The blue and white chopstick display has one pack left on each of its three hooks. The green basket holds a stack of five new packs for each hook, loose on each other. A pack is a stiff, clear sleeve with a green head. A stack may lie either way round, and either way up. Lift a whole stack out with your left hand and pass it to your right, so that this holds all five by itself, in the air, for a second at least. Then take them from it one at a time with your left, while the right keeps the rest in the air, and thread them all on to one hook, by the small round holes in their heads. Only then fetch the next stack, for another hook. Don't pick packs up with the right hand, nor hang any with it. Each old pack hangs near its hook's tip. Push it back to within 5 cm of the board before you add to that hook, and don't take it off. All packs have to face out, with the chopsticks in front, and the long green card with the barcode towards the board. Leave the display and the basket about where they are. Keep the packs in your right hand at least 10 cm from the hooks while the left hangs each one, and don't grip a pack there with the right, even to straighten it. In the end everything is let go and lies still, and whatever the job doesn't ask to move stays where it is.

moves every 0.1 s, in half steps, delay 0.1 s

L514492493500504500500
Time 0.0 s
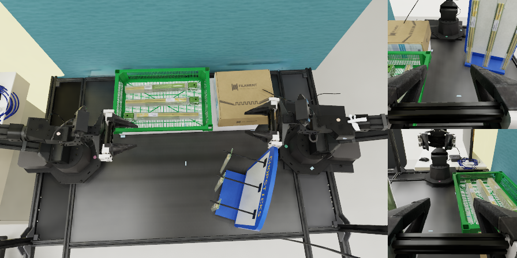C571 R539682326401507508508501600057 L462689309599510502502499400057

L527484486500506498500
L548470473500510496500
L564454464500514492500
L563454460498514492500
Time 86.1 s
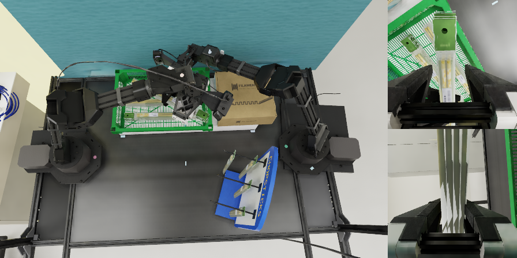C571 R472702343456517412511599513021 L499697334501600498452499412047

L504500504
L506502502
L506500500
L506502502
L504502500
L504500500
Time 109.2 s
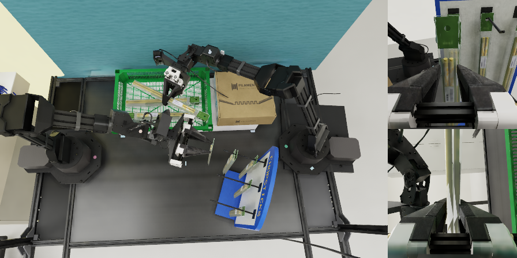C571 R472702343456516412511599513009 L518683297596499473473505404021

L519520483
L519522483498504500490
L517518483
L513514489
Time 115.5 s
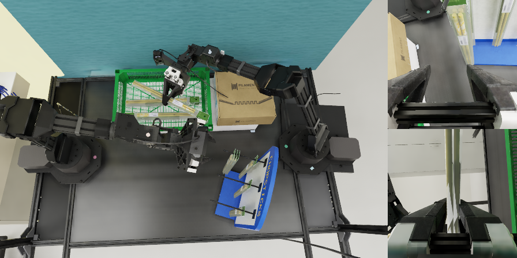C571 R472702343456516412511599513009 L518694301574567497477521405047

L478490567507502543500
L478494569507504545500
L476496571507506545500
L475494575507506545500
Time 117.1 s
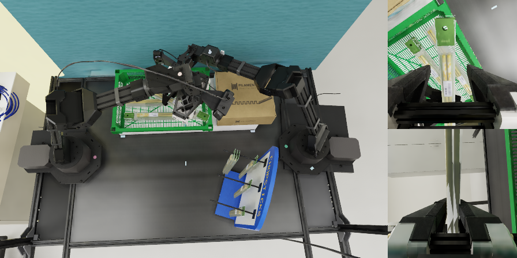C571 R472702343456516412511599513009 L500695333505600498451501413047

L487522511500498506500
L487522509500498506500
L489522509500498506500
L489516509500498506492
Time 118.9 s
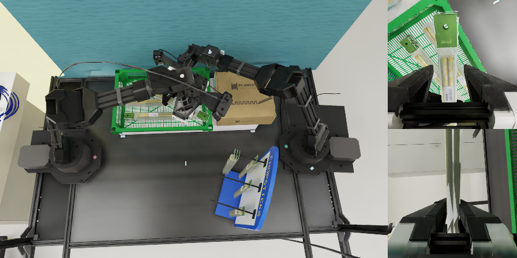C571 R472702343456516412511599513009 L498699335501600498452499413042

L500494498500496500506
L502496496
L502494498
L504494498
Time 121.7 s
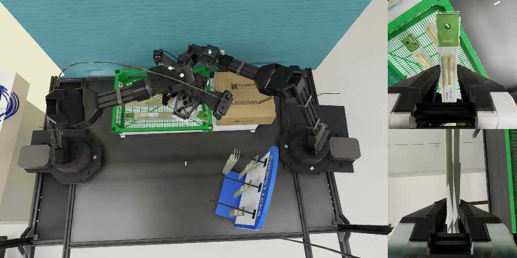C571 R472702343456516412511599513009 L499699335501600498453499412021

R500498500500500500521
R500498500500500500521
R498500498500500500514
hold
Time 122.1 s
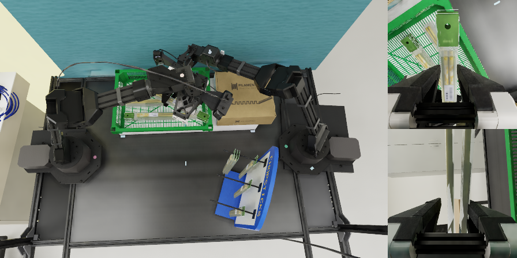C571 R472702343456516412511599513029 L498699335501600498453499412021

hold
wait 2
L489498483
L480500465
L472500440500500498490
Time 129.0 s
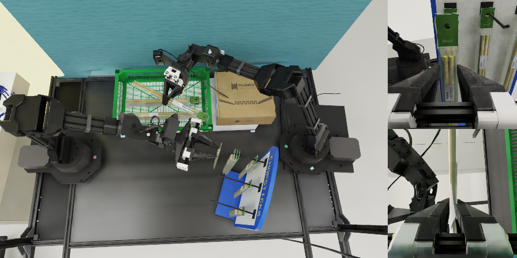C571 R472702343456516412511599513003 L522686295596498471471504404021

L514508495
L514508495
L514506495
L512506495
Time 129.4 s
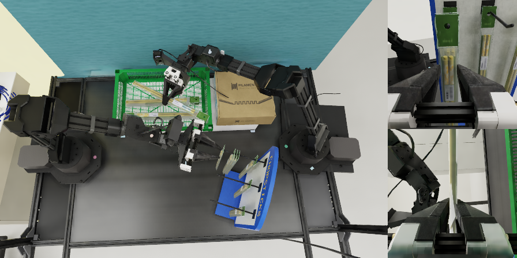C571 R472702343456516412511599513003 L525688295596498471471504404021

L506504494
L504500498
hold
hold
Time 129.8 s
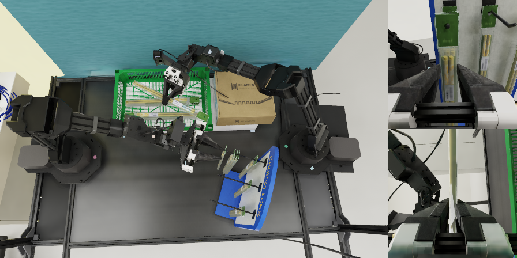C571 R472702343456516412511599513003 L525688294596498471471504404021

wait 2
L506504496
L510506493
L519510491
L525504489
L527502492
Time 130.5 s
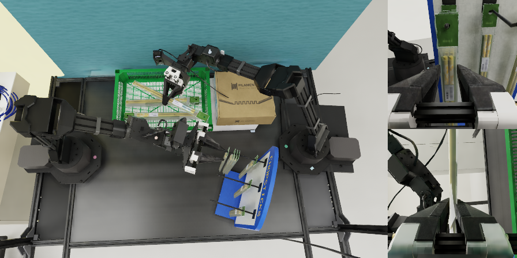C571 R472702343456516412511599513003 L528689293596498471471503404021

L526500494
L516500497500500500514
L508500496500500500512
L502500500500498500510
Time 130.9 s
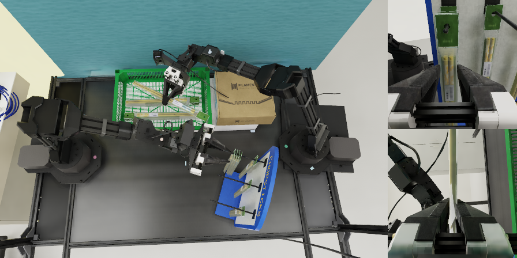C571 R472702343456516412511599513003 L532689292596498471471504404031

hold
hold
hold
L480500505498500500516
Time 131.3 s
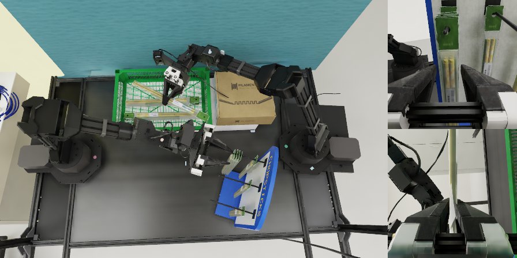C571 R472702343456516412511599513003 L532689292596498472472504404032

L461502510500500500516
L457502511507494510510
L465500510515488519500
L477506513520482527500
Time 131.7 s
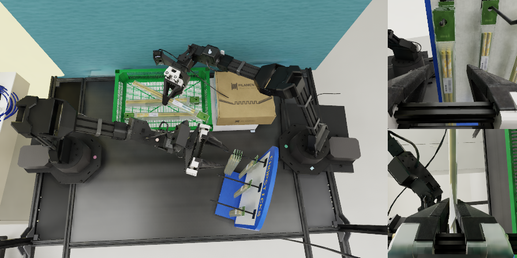C571 R472702343456516412511599513003 L527690294597504475474506403047

L484508505520482531500
L484510505518484535500
L485504509518484535500
L483494517518486535500
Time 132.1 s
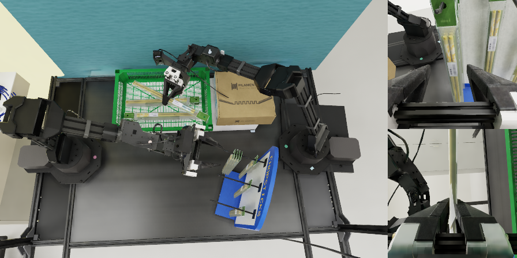C571 R472702343456516412511599513003 L525695295595528486482513403047

L481494519516488537500
L479490523514492539500
L476490525510494541500
L476488529508494541500
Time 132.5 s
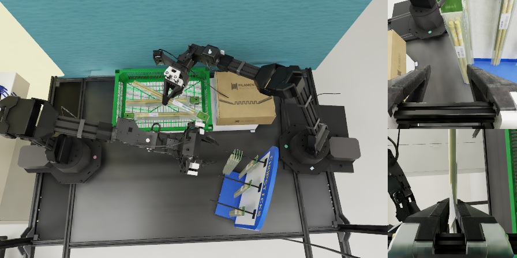C571 R472702343456516412511599513003 L521697298585552495483519403047

L476486535508496539500
L477482547510500539500
L478484559508500541500
L480488567507502543500
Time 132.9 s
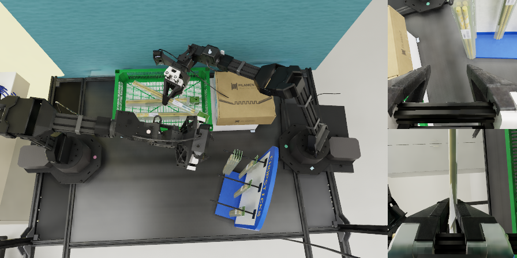C571 R472702343456516412511599513003 L516695303570571498477520405047

L480492569507504545500
L478494573505504544500
L478494573505504544500
L473494577505506542500
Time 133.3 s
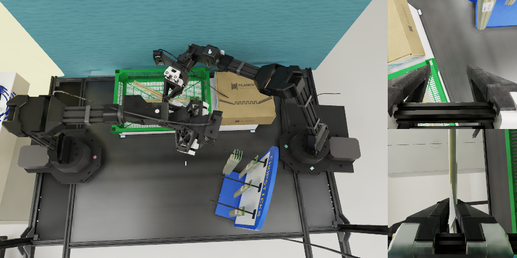C571 R472702343456516412511599513003 L512694314548588499468517407047

L471494574503508542500
L465498574503508544500
L464496570501506544500
L460500564501506542500
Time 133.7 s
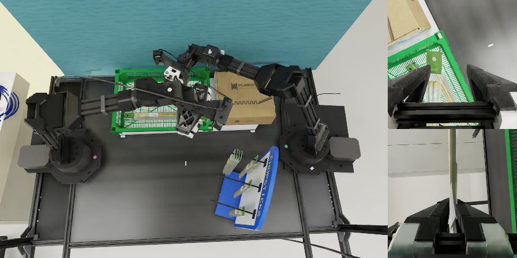C571 R472702343456516412511599513003 L506694326523597499458509410047

L461502556502504536500
L467502542500504528500
L478510527501502518500
L487516517501500510500
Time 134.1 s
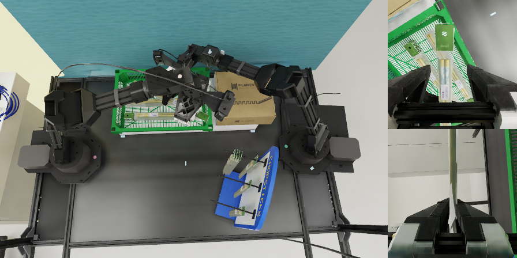C571 R472702343456516412511599513003 L500695332505600498454501411047

L491518511
L491520509
L489522511500498504500
L489518511
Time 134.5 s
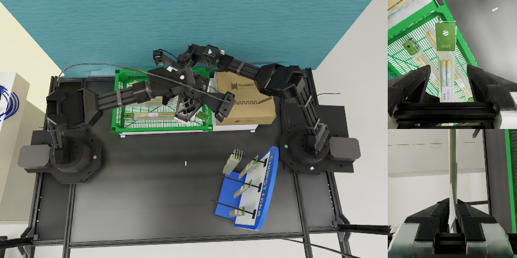C571 R472702343456516412511599513003 L500698333504600499454501411047

L489516513500498504500
L489514511
L489508511500498504492
L489504509500498504492
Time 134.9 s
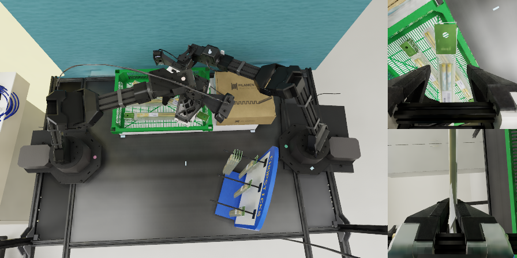C571 R472702343456516412511599513003 L500700333503600498454500411045

L491502509500498502494
L491502509
L491504509
L491504509
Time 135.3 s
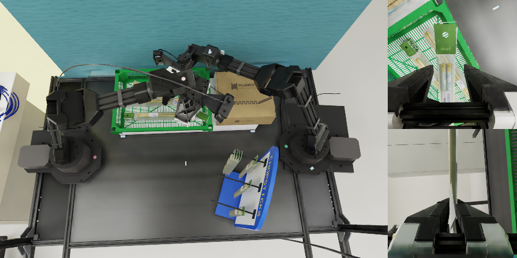C571 R472702343456516412511599513003 L500700333502600498454499411040

L494500508
L496498504
L496498500
L498496500
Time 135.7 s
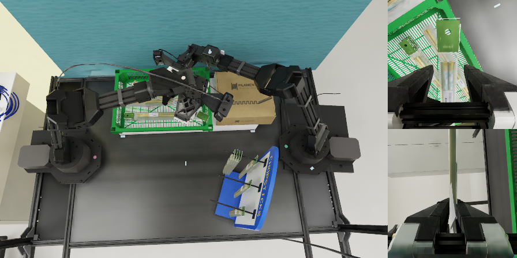C571 R472702343456516412511599513003 L499701334501600498454499411040

L498494500
L500494500
L500494500
L500494500
L500496500
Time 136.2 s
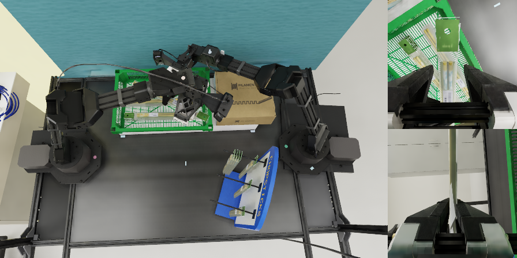C571 R472702343456516412511599513003 L499701334501600498454499411040

hold
hold
hold
L500500500500500500461
L500500500500500500461
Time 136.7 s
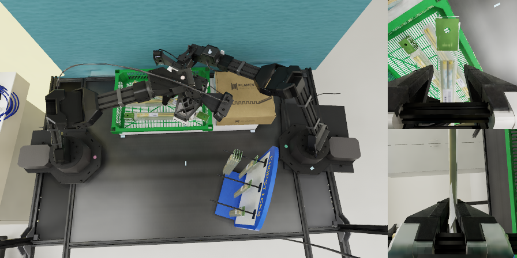C571 R472702343456516412511599513003 L499701334501600498454499411026

L500498500500500500475
L500500500500500500480
L500500500500500500480
L500500502500500500480
R500498498500500500521
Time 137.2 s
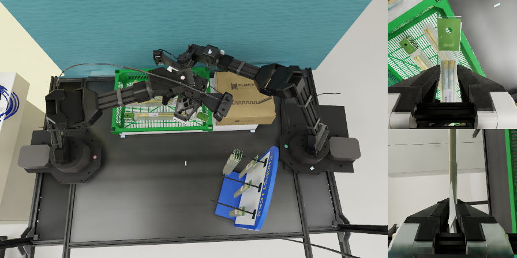C571 R472702343456516412511599513003 L499701334501600498454499411021

R500502502500500500521
R500500500500500500513
hold
hold
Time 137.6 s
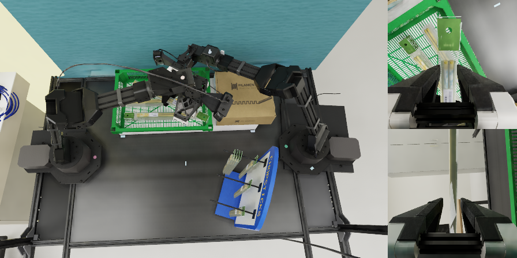C571 R472702343456516412511599513023 L499701334501600498454499411021

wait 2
L489502481
L480504461
L474504438502498498490
L473506418502498496490
L482506435
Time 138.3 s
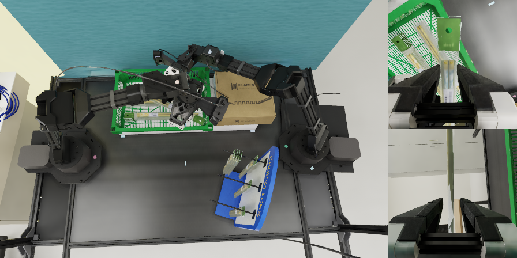C571 R471702343456517412511599513023 L495700328503600499456501410021

R500500500500500500533 L509498446505494484490
R500500500500500500533 L535496456510484473490
R500500500500500500521 L547484453510482463490
L551480447508486460490
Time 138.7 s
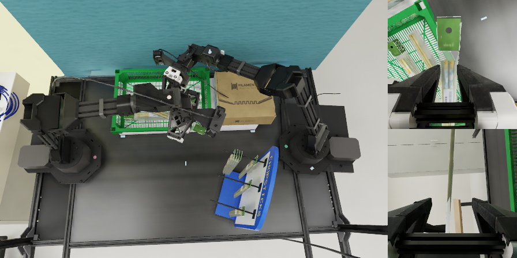C571 R471702343456517412511599513055 L499699320517598504463510408021

L547472449505488458490
L545468455503488456490
L541464458501490454490
L538464462499492456490
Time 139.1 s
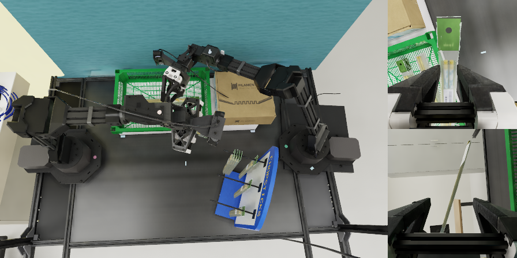C571 R471702343456517412511599513056 L507692313542590509475521405021

L536464464497494456490
L534468468497494456490
L532468474495496454490
L530472476495498454490
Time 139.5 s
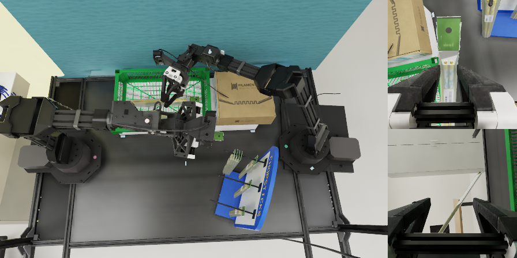C571 R471702343456517412511599513056 L514685309565575510486524404021

L527478482493500453490
L527480484493500455490
L523486485493504455490
L519490485491506455490
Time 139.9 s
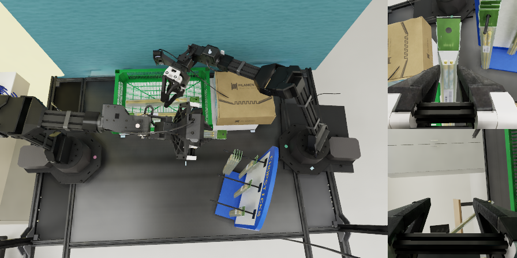C571 R471702343456517412511599513056 L518679307584554508494523403021

L517498487489510455490
L513502489489512457490
L506510492486514459490
L501518490482518461490
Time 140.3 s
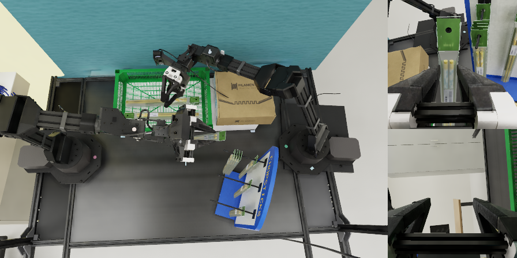C571 R471702343456517412511599513056 L520676304595530499493519402021

L495526482480522465490
L487534477482528469490
L484546471482532473490
L486554469479532479490
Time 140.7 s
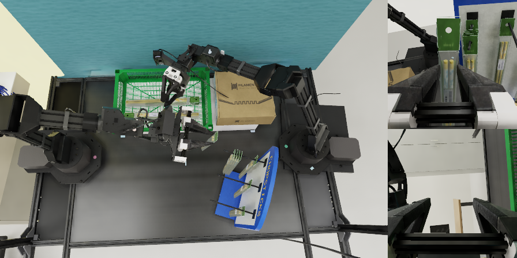C571 R471702343456517412511599513056 L517676301598506483482511402021

L491550477483522489490
L507544482488512497490
L519544485494506504490
L523542483496504504490
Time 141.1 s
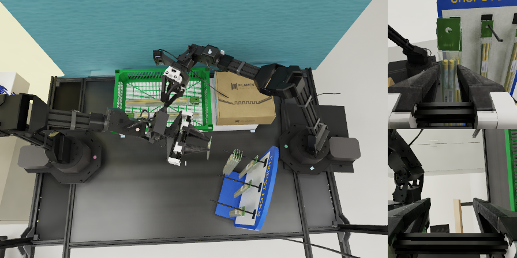C571 R471702343456517412511599513056 L517680298596498474474506404021

L523536483496504504490
L523528481496504502490
L523522481
L523520479
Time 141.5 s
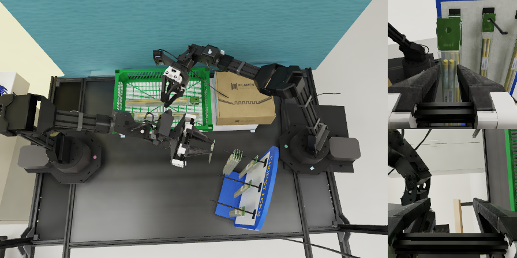C571 R471702343456517412511599513056 L519683298596498473474504404021

L523522479498504502490
L519520483
L513518487
L511512489
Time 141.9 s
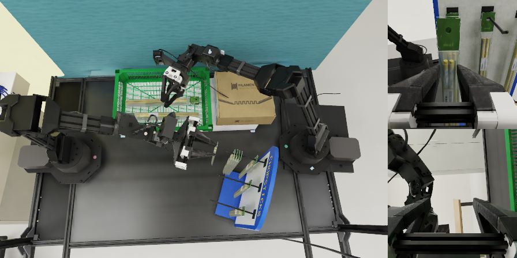C571 R471702343456517412511599513056 L521684296596498473473504404021

L511512489
L509514491
L507508490
L504506496
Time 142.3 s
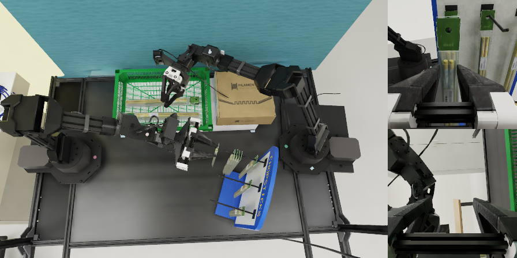C571 R471702343456517412511599513056 L522686295596499472472504404021

L502504498
hold
hold
hold
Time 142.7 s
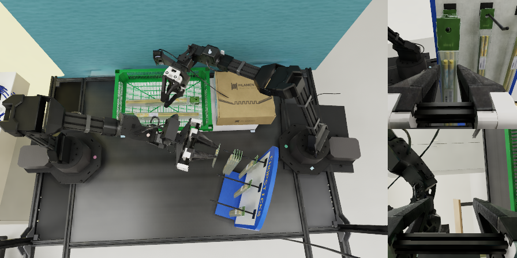C571 R471702343456517412511599513056 L522686295596499472472503404021

L504500498
L510500499
L512500499
L512502497
L514504497
L512508495
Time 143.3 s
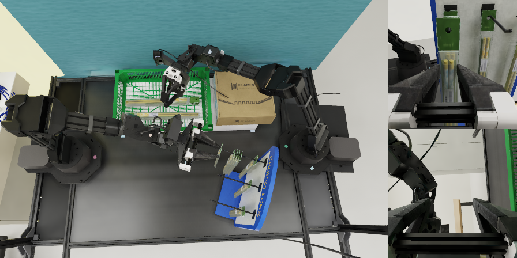C571 R471702343456517412511599513056 L524686295596498472472503404021

L512508495
L514506495
L512504497
L508504498
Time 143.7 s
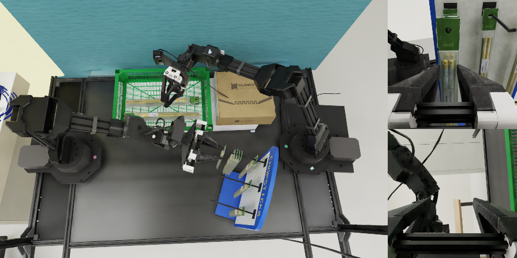C571 R471702343456517412511599513056 L526687294596498472472503404021

L502500500
hold
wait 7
L506502498
L512504495
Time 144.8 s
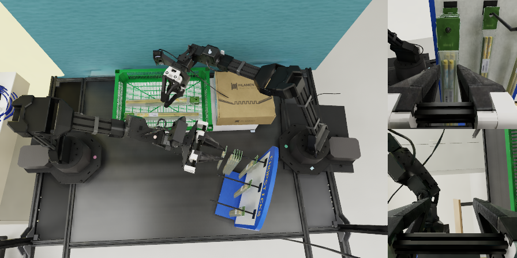C571 R471702343456517412511599513056 L527687294596498472472503404021

L522508493
L529508492
L529506492
L527502492
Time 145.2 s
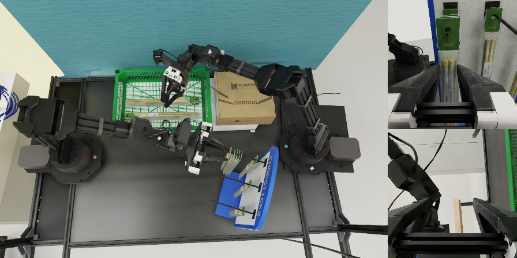C571 R471702343456517412511599513056 L531688293596498472472503404021

L516502493500502500514
L508502498500500500512
L502502498498500500510
hold
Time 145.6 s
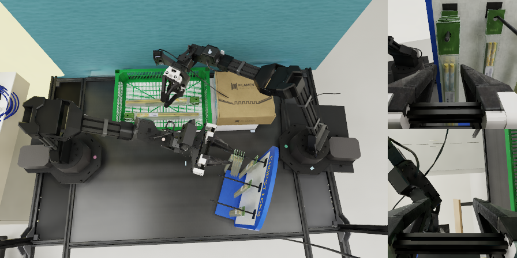C571 R471702343456517412511599513056 L533688292596498472472503404031

hold
hold
R506498504 L480504507500500500511
R509496509 L461500514500500500511
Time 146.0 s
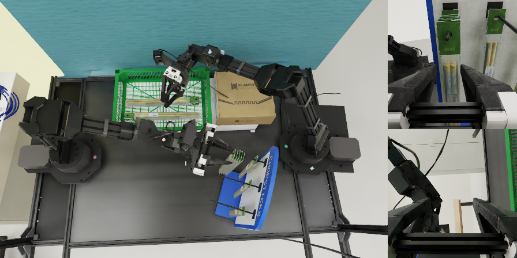C571 R472702343456517412511599513056 L533688292596498471472503404035

R538490504500508500500 L459512522503494510507
R566480502500516498500 L464514530507486518500
R556478501500514500500 L476516529507488516500
R562478504502514500500 L484520527507486518500
